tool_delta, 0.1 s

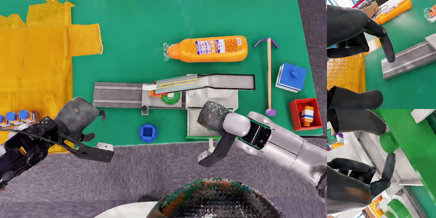R 160 956 183, 16 97 18, -87 5 48, 28, tips 26 125 113, 34 127 152, 23 95 76, -2 102 77, -25 106 74. L -197 852 162, 16 99 1, -51 9 -86, 45, tips 48 -119 121, 48 -137 149, 20 -97 66, 0 -104 68, -17 -108 66. Camera 985, 0 97 24, 100 0 0

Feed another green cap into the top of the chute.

R487493464499500502496t500500500i500501500m500500500r500500500 L500500500500500500504t500499499i500500500r500500500
